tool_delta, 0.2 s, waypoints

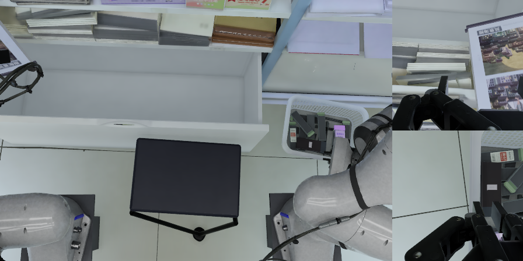R 496 1315 221, -27 93 23, 17 -19 97, 20. L -433 779 347, 0 88 47, -100 1 -3, 89. Camera 1453, 3 97 23, 100 -3 0

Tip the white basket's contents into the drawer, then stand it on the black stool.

R500500500500500500543
